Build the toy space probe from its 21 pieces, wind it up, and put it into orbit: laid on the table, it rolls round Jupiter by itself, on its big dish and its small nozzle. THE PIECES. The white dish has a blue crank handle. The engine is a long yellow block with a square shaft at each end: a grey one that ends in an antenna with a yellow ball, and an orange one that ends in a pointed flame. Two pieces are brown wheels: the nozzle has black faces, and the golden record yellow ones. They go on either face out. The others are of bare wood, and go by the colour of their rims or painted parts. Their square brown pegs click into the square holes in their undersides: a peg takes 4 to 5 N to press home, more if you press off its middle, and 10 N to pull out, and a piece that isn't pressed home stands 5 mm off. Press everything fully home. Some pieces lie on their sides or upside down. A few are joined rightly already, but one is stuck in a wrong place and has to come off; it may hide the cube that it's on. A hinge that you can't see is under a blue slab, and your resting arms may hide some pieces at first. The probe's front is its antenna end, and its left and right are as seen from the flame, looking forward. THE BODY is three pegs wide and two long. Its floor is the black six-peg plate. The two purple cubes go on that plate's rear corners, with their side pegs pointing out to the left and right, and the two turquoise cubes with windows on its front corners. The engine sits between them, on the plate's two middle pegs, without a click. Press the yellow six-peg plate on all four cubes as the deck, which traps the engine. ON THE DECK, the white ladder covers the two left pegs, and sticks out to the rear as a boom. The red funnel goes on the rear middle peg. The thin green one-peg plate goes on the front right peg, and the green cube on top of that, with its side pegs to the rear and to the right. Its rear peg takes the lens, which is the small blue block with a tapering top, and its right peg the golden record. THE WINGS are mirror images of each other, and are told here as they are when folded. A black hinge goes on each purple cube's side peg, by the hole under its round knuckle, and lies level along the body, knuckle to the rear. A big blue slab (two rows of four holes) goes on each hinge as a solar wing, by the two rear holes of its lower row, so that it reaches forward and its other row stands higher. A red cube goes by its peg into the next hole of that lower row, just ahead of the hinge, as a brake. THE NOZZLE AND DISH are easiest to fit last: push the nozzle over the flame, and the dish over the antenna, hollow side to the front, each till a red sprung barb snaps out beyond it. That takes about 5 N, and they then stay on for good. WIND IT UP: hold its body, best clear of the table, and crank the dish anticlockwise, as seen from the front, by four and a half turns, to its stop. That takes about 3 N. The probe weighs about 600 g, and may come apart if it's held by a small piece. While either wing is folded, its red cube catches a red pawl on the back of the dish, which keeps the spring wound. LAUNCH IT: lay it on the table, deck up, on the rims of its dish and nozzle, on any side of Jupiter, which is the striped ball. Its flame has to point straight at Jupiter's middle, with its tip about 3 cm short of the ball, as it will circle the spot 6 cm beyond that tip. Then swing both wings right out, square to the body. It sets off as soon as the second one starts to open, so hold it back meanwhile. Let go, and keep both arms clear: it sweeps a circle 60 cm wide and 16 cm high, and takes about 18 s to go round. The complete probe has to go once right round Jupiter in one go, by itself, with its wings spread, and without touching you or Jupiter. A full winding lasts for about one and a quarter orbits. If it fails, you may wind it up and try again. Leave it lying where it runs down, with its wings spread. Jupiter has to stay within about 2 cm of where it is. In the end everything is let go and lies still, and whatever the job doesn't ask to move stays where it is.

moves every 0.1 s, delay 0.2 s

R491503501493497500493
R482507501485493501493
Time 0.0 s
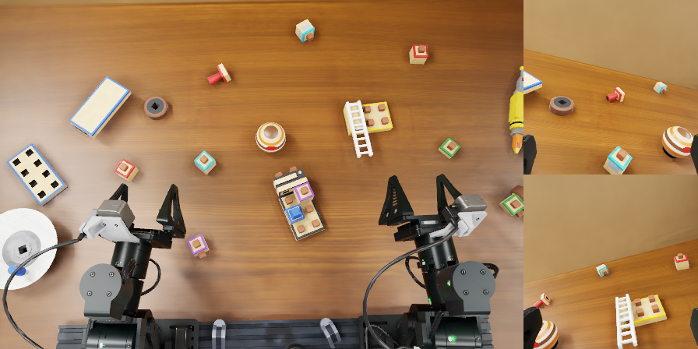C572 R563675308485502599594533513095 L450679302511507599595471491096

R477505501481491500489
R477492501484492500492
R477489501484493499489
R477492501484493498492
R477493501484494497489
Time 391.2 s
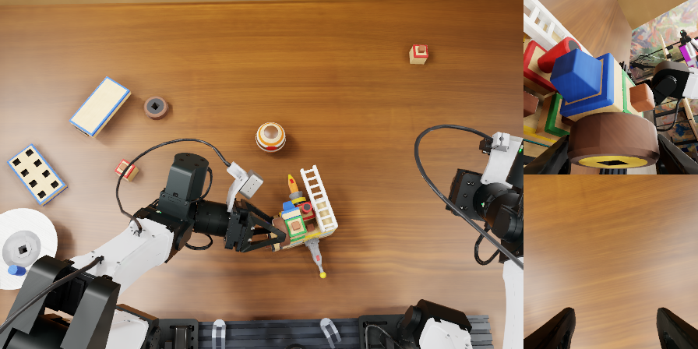C572 R586678305511587548598500478053 L506694287596525488515415449051

L501508502498499502490
L501506502
L501506501
L501506501
L501506501
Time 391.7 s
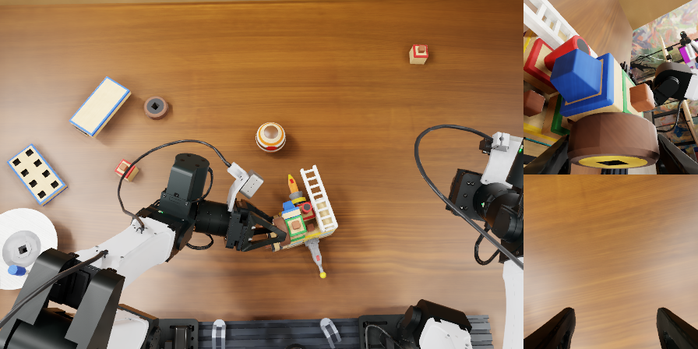C572 R586678305511587548598500478053 L507695287596525488516415450051

L500505501
L500504501
L500503501
L500502501
hold
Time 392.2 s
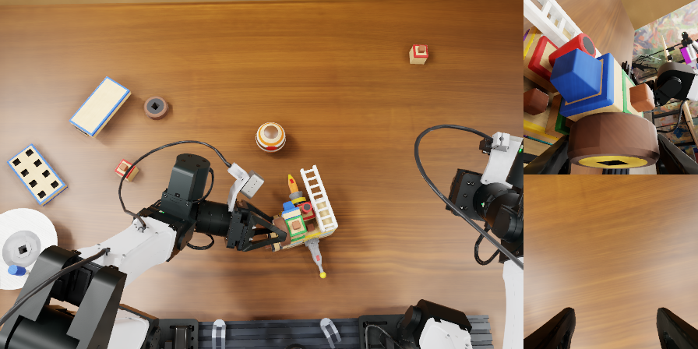C572 R586678305511587548598500478053 L507696287596526488517414452051

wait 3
L500501500499500500490
L500503500
L500504500498500500490
L500505499497500501490
L501504497497501501490
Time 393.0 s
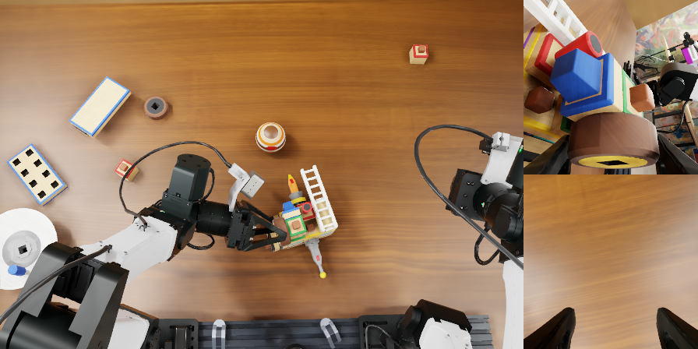C572 R586678305511587548598500478053 L507697288596526488518414452051

L502504496497501501490
L502505496498501501490
L502504496
L500502498
L499501500
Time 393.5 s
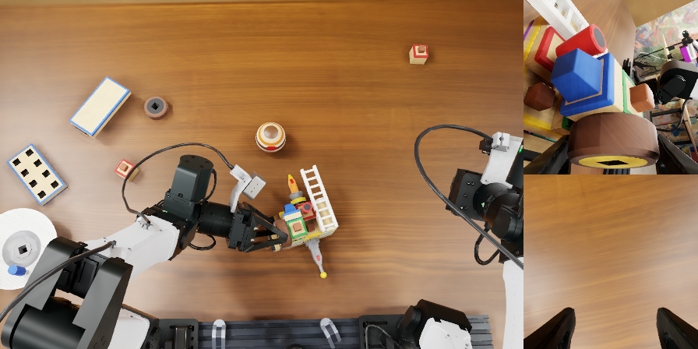C572 R586678305511587548598500478053 L507698287596526487517413453051

hold
hold
hold
hold
hold
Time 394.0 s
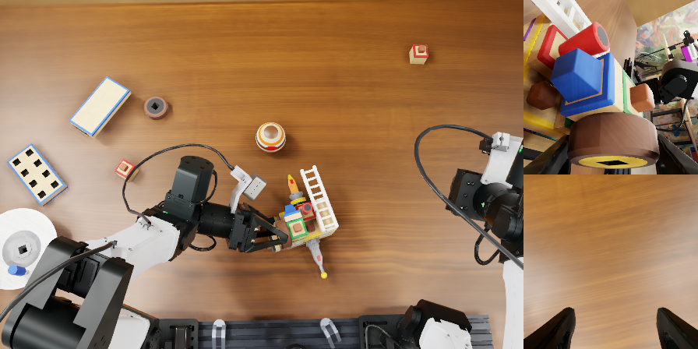C572 R586678305511587548598500478053 L507698287595527487518413454051

hold
hold
hold
hold
L498508501500497503490
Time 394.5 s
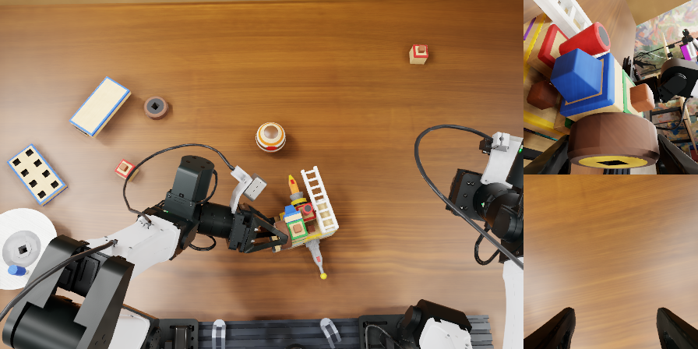C572 R586678305511587548598500478053 L507698286595526486517413454051

L496517502500494505490
L494524502499492508490
L492531502495490512490
L491533502494490513490
L490535503494489514490
L490535503494489515490
L490534502494489515490
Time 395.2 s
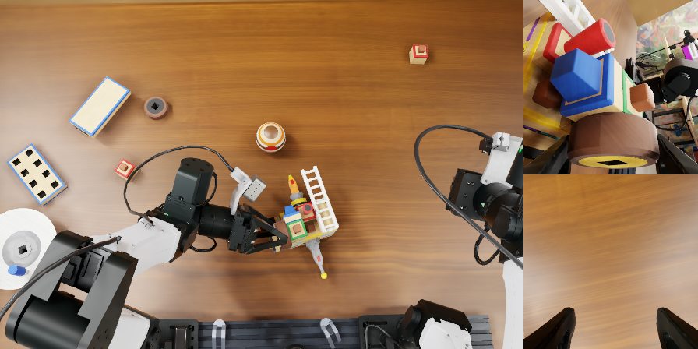C572 R586678305511587548598500478053 L507700287596526487517414452051

L490534503495489515490
L490534503495489515490
L493525501496492511490
L495516500498495507490
L497508499499497503490
L500499498500500500490
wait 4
L499500500500499500523
L499500500500499500523
L499500499500499500514
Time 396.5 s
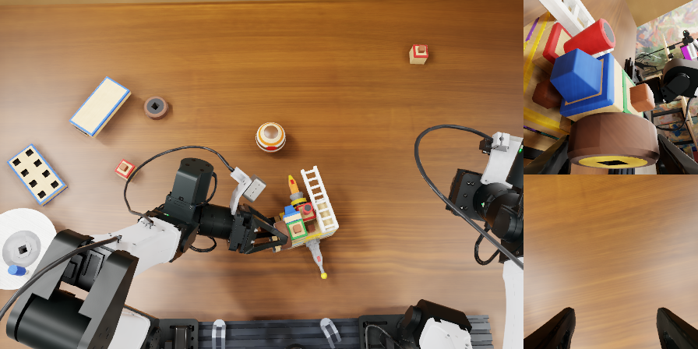C572 R586678305511587548598500478053 L507700287596526487517414453059

hold
hold
L500498502
R502495515500499500500 L491491506503500498500
R504491529500498500500 L482485509505500497500
